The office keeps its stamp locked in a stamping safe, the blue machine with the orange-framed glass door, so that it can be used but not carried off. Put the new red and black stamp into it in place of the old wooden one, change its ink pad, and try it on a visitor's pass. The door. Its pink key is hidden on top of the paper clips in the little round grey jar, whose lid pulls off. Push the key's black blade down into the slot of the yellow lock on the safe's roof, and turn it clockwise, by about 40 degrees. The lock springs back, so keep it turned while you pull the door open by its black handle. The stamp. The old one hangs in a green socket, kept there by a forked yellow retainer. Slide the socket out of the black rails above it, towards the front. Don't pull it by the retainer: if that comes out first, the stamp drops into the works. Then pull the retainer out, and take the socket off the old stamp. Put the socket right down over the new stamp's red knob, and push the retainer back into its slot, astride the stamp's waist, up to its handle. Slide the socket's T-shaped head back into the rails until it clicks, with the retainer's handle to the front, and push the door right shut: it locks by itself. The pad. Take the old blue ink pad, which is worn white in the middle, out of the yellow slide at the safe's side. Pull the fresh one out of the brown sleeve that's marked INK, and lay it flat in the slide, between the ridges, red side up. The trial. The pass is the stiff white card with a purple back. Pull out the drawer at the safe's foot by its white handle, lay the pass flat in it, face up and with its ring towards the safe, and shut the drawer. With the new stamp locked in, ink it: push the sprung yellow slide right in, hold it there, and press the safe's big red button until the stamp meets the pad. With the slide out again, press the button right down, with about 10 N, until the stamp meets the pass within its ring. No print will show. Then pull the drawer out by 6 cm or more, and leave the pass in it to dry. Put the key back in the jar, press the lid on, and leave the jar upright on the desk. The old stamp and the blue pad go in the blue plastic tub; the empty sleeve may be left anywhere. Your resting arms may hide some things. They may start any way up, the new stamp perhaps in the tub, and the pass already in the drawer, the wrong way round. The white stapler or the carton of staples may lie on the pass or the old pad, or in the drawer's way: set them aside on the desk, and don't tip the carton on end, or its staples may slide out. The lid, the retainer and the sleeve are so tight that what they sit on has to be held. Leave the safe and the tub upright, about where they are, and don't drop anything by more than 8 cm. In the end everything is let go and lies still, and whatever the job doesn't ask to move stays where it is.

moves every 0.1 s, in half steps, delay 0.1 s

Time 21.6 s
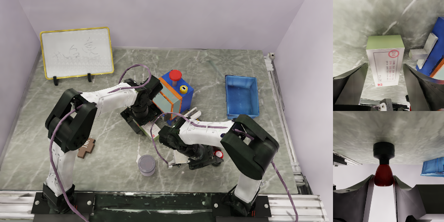C559 R557721336556583507487501599035 L491730370503599515574488566071

hold
hold
hold
R500500500500500500521 L500502500500500500469
R500500500500500500521 L500502500500500500469
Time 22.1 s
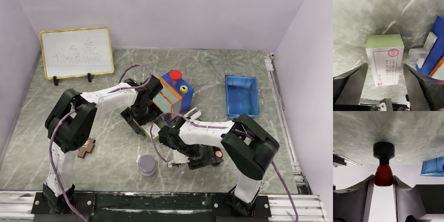C559 R557721336555583507487500599036 L491730370503599515574488566063

R500500500500500500519 L500502500500500500478
R503496497 L499502499500500500491
R504496496 L499502499500500500491
R504496496 L499502499500500500491
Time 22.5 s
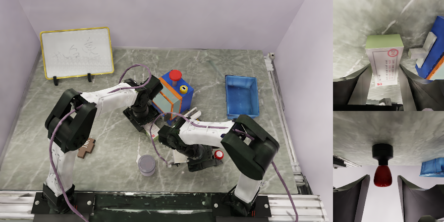C559 R556721337554583508486499599055 L491730370503599515574488566049

R504496496
R504496496
R504496496
R502484496
R496472496
R492460497 L497490497
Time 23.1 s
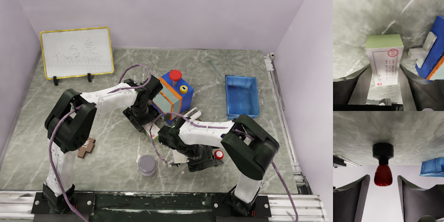C559 R556720337555583508486500599055 L491730370503599515574487566050

R490456495 L495480494
R492450491 L489456491
R492444488496502496500 L485434487
R484446488500506506500 L465416497499498501490
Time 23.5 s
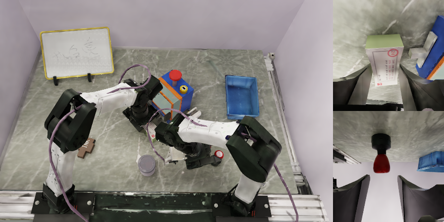C559 R553713337554584509485499599055 L490728369502599514574489566050

R477448486501512516500 L450406511
R484464485502512514500 L457420518
R485480487502514517500 L443442536503498500490
R487496485502514520500 L436460545501498501490
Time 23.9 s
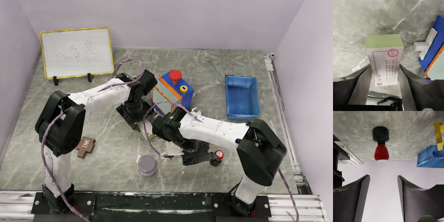C559 R549706337547588510489495599055 L483720369501599513573490568050

R481504488503516524500 L424470553500498503490
R482506492505512523500 L440472547
R476510498506514527522 L440474547503500500490
R470516500506514530522 L439478545501502501490
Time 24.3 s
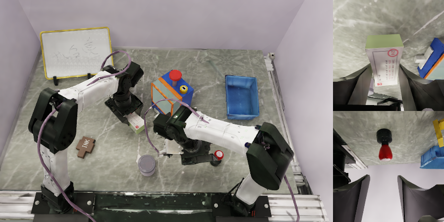C559 R547705335539592509495493600061 L472719375499599512570493571050

R467518500507514534516 L428478552
R472518502506512527500 L441478546
R470522500506512527500 L435484551500502503490
R470526500504512529500 L436492548497504503490
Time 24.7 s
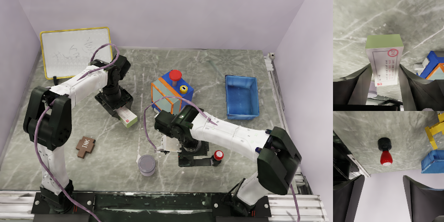C559 R543705334527596511500489599077 L462718380498599512569492572050

R466530498504514534500 L427496551494504505490
R470526500504512529500 L440502541496504504490
R466526501504512531500 L433506542494504505490
R460528504504512531500 L433508542494504505490
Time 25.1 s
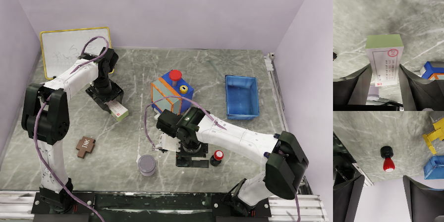C559 R540706333516598512504487599077 L454718386497599512569494573050

R456532502504512537500 L425510552494504505490
R463526504503510530500 L441508543496504504490
R453528505505510536500 L434514541494504503490
R443530506507510543500 L436520542493504504490
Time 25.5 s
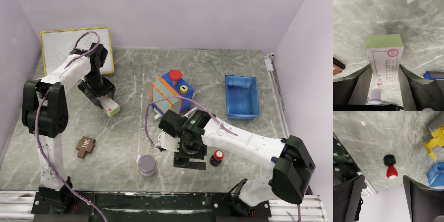C559 R536707332503599513510487599077 L443720392495599510568496573050

R450530505505510538500 L449518539494504503490
R437530506506510546500 L460532531496504504490
R425530507508510553500 L468542518
R415536505507508558500 L479542516
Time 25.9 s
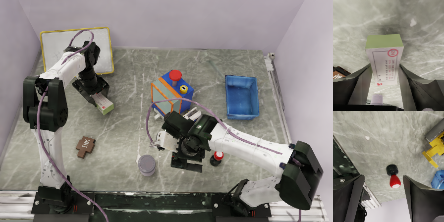C559 R531711331487598515516487598077 L438724396494600507568499573050

R406534504507506564500 L484546515
R398528507507502567500 L487538509
R393524508507500570500 L487528506
R396518508507500572500 L488518508
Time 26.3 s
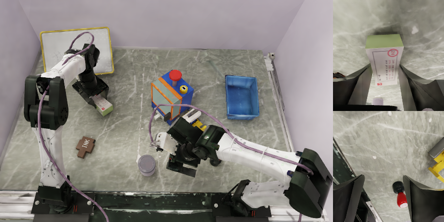C559 R525716330468593517521489597077 L437728397494600507569498572050

R396514508508498574500 L487514506
R402504508510498573500 L487514504
R406496510508498571500 L487514504
R423486514509498557500 L490514504
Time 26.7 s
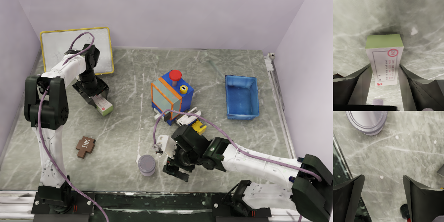C559 R516721328446582518524494597077 L437728397495600508569498572050

R431482514509498554500 L491508502
R437480514510498553500 L491504505
R446484512510498553500 L491504505
R451482509509498551500 L493504504
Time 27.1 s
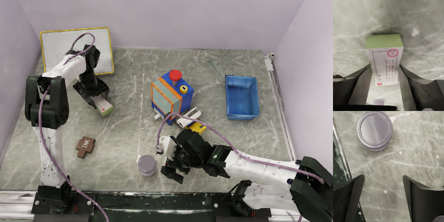C559 R510722328431570519524497597077 L437729397495600507570499571050

R454474512509500551500 L494504503
R456468514511500550500 L494504503
R460468515512500549500 L496504501
R464468514511498547500 L496504501
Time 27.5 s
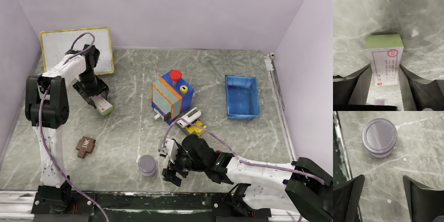C559 R507723326420557519524500597077 L437729398495600507570499571049

R468470516511498544500 L496504501
R471472513511496542500 L496504501
R474474510511496539500 L496504501
R476472509512496537500 L496504501
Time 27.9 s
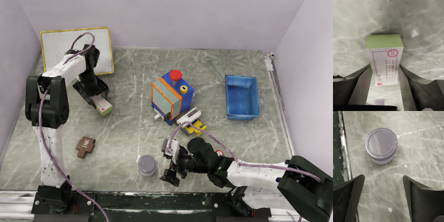C559 R505723326414546519523502597077 L437729398495600507570499571049

R477470510512496537500 L496504501
R478468509512496537500 L496504501
R483466511513498532500 L496504501
R485464511512498527500 L496504501
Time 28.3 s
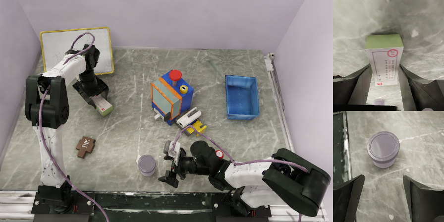C559 R503724326410539519521503598077 L437729398495600507570499571049

R487462512512498525500 L497504500
R491470511509498519500 L496502501
R495480507506500513500 L496504501
R498484504505500512500 L496504501
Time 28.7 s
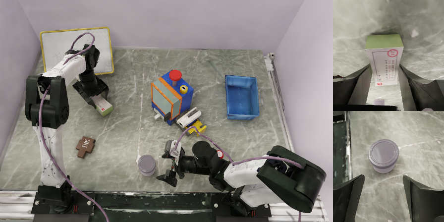C559 R502722327408533519521502598077 L437729398495600507570499571049

R498486504507500510500 L496502501
R495484507507500510500 L496504501
R493482507507500510500 L496502501
R493480507505500509500 L496502501
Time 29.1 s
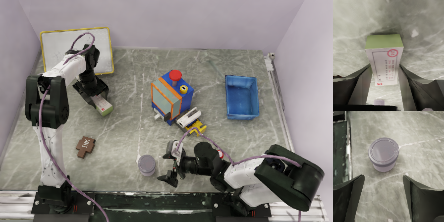C559 R502721327407531519521502598077 L437729398495600507570499571049

R496486504504500504500 L496502501
R499494501 L496504501
L496502501
L496504501
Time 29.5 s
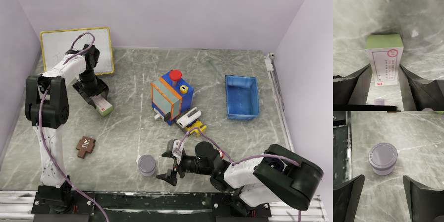C559 R502720327406529519520501598077 L437729398495600507570499571049

L496502501500500500522
L496502501500500500522
L497502500500500500517
R500506500 L510492499
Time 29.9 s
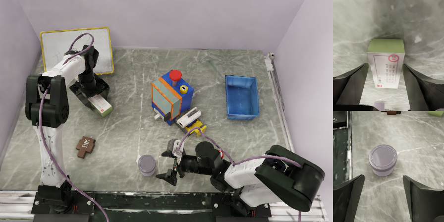C559 R501719327406527520520500598077 L434732398492600505569502573070

R501506501 L520484498503502494500
L520484498503502494500
L519484497502502496500
L519472497502502496500
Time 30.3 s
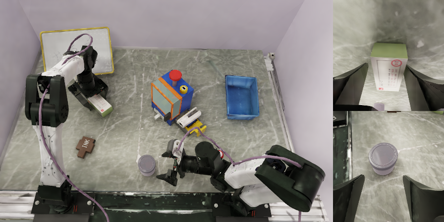C559 R502720327406529519520501598077 L434732398492599506569502572071

R497496503 L514458498
R497496503 L510440499
R497496503 L504426502
R497494503 L506410495
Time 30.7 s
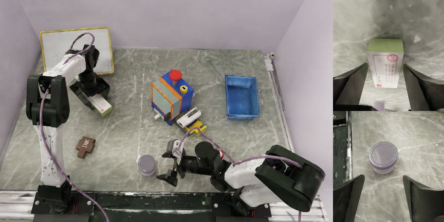C559 R502720327406530519520501598077 L435729398492600506570501572071

R496494501 L508402488
R497494503 L526416460499496496500
R497494503 L544432438497494494500
R497496503 L550452424496494493500
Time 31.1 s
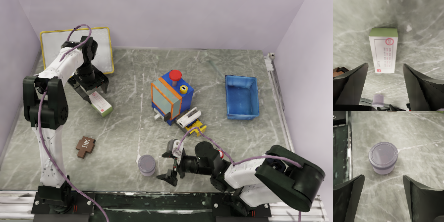C559 R502720327406529519520501598077 L438717398493599509569498572071

L556470413493492493509
L555482415493488493509
L555486415493486493507
L556486416496484493500
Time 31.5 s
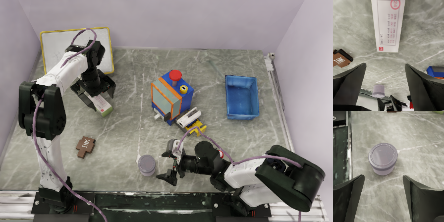C559 R502720327406529519520501598077 L446714385495600506568499573079

L556484419497484494500
L555486420499482493500
L556490422499482493500
L555494420497482494500
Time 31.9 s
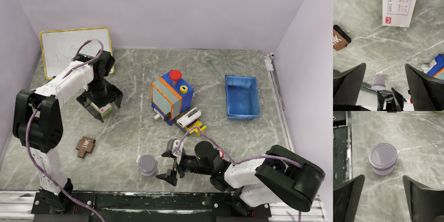C559 R502720327406529519521501598077 L454712373496600505565499576080

L554494423496482493500
L554494423496484493500
L553496422496486493500
L553498419496488496500
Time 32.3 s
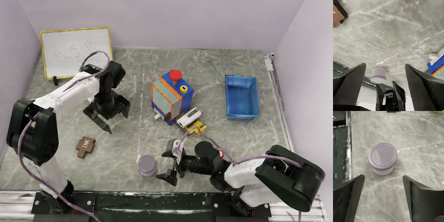C559 R502720327406529520521501598077 L464711360498600504562498579080

L555500420494492497500
L556500422494492497500
L553504422493494495500
L552506423492496497500
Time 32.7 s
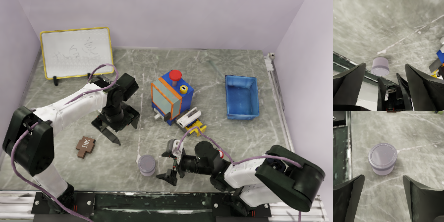C559 R502720327406529520521501598077 L474711349500600503562498578080

L550506430493498498500
L544506441494498500500
L527506459494496500500
L518508467494496500500
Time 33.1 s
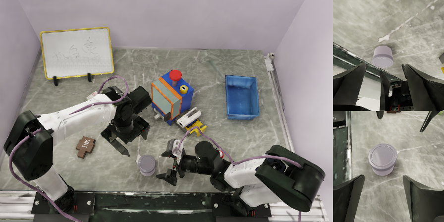C559 R502719328406528520521501598077 L482711339501600502565498576080

L514508471494496500500
L516510467494500500500
L514510468494500503500
L510510472494500503500
